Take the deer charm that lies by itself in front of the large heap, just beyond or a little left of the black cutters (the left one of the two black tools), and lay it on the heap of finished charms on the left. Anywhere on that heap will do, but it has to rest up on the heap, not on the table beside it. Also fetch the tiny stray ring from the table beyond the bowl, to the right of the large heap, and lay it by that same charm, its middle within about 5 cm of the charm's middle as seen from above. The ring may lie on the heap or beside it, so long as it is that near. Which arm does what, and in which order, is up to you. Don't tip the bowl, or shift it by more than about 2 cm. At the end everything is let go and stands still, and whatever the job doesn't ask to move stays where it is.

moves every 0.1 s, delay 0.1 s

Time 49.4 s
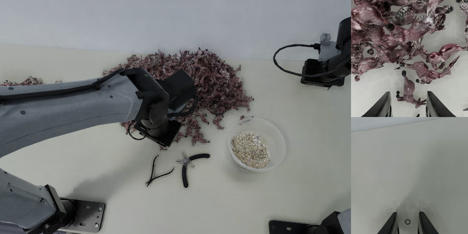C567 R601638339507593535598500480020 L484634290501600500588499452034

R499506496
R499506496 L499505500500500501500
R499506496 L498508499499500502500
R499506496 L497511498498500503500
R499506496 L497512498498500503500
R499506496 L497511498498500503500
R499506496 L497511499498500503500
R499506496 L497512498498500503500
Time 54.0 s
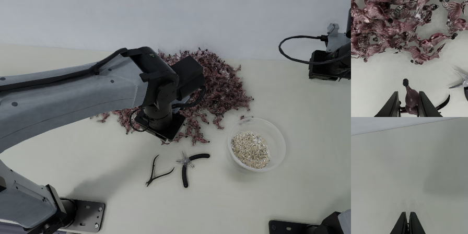C567 R601629338506595529598500480005 L486625290497600495587500451019

R500475502505500499500 L491489496
R500475502505500499500 L492490497
R500475502505500499500 L494492497
R500475502505500499500 L496496499
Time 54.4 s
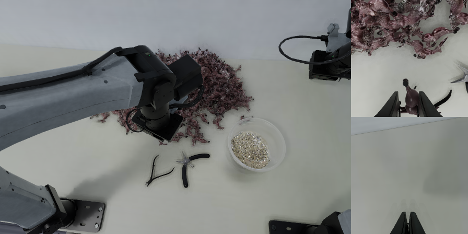C567 R601629338506595529598500479005 L484622289496600496587501451019

R500475502505500499500 L497499499
R500475502505500499500
R500478502504500499500
R500485501
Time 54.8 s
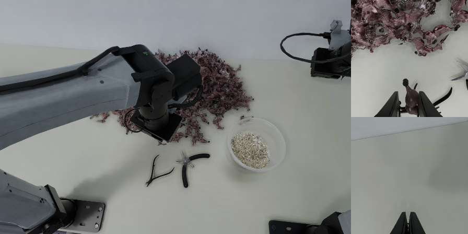C567 R601625338507594533598500479005 L484622289496600495587501451019

R500494500
R500498499
R499498500
R499498500
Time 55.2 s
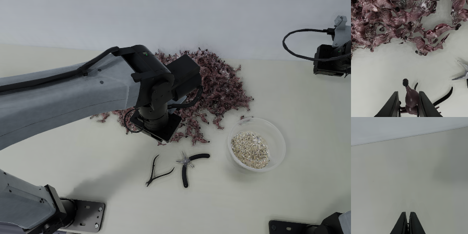C567 R601624338507594534598500479005 L483622289496600495587501451019

R500498500
R500498500
R500498500
R499498500
R500498500
R500498501
R500498501
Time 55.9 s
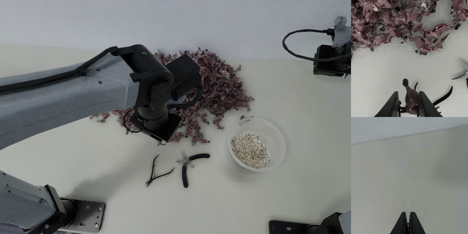C567 R601624338507594533598500479005 L483622289496600496587501451019

R500497501
R492487498500498500500 L492488502
R483476495 L484476505500499499500
R466463489501491500500 L467462511501498499500
R451454485501485500500 L455453516501496499500
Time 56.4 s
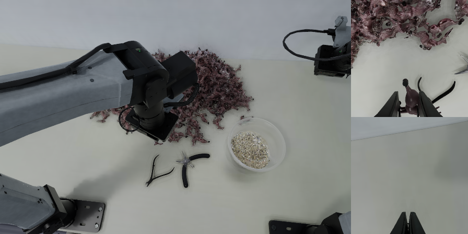C567 R598620336507594533598500481005 L479618289496600495588501453019

R436459479501479500500 L442457520501497499500
R429471474499477500500 L434465522501498499500
R425488469497476501500 L427480522500499500500
R424503464494475501500 L425491521500500500500
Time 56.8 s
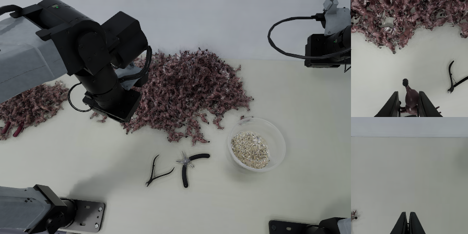C567 R577605331500592540600499501005 L457605297499600498592500461019

R425510463493475500500 L425500520499502501500
R425510465495475500500 L426503520499503500500
R425507466496476501500 L428502522500504500500
R426506466497476501500 L428502523500504499500
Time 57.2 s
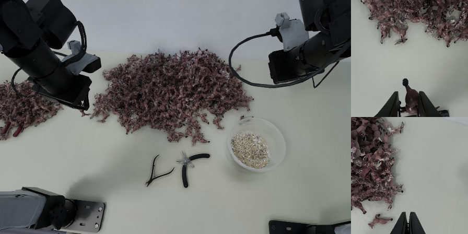C567 R552606321491593535596499527005 L431605303499600498595501468019

R427505467497477500500 L428502526501504499500
R427507466497478500500 L428502531502504499500
R428507467497478500500 L427502535502504499500
R429507469497479500500 L426502536502504499500
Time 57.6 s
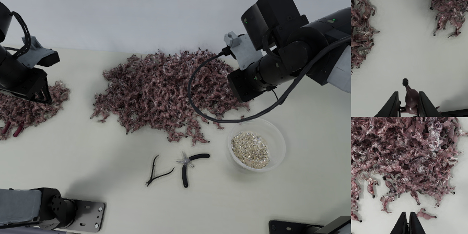C567 R528606310482593532585499552005 L406605308499600498596500473019

R429507472497480499500 L425504537503503499500
R426508474497480499500 L425505534502503498500
R426512473497479498500 L431516530501503498500
R428514472496479497500 L437526527500504498500
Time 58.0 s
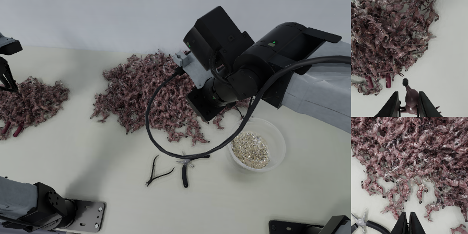C567 R504604301473592527571499571005 L380605318498600501597502475019

R430523472496479497500 L455540520500504497500
R432532473497479497500 L467546519501504498500
R445550476497485496500 L479544518503504499500
R453560482497490498500 L486544517503503500500
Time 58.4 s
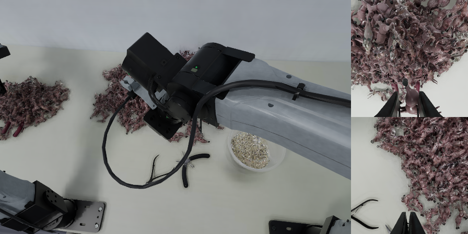C567 R484610291472594520556499583005 L369614320500600498596500473019

R465562492499495500500 L490541514
R475562497 L491537513
R484556499 L492533512
R486550501 L493530511
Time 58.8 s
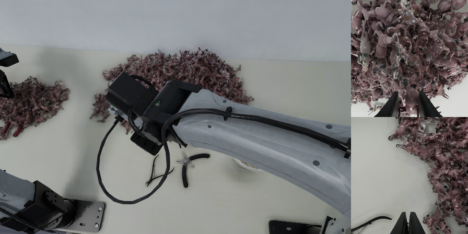C567 R478625288472594518552500585005 L368622321499600498596500471019

R487545502 L494525510
R489545501 L494521510
R491545499 L494518509
R493543498 L495517508
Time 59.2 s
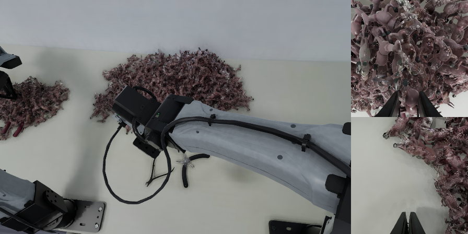C567 R477633289471594518553500585005 L368624321499600500596501471019

R493534498 L496518507
R493526498 L496517507
R494517498 L496518507
R495513497 L496518507
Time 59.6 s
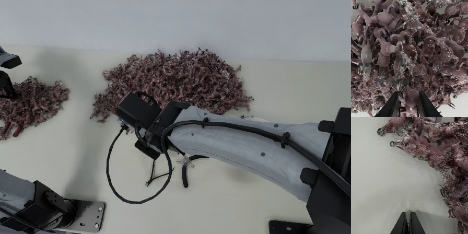C567 R476637290470593519553500585005 L368624322498600500596502471019

R496513496 L496518507
R496513496 L496518506
R496513496 L496517506
R496513496 L496517507
R496513496 L496517506
R497513497 L496517506
R497511499 L496517506
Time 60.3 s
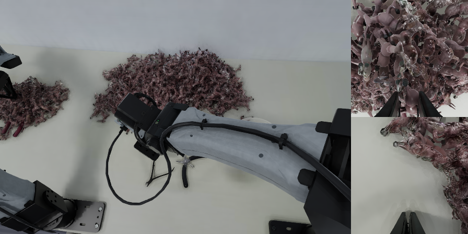C567 R475638289470594518552500585005 L368624322498600500596502471019

R498508500 L496517506
R499508500 L496517506
R499508500 L497515506
R499508500 L498508505
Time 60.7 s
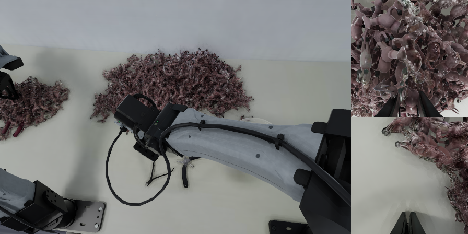C567 R475638289470594519552500585005 L367627322499600499596500472019

R499508500 L500503504
R499508500 L500503504
R499508500 L500503504
R500508499 L500503504
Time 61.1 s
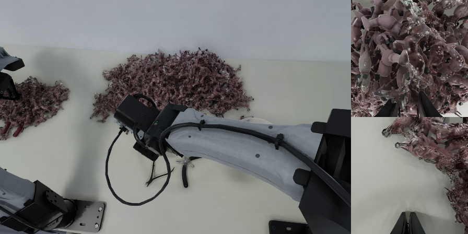C567 R475638289470593519552500585005 L367627322499600499596500472019

R501508498 L500503504
R503508498 L499503504
R503508497 L500503504
R504508497 L500503504
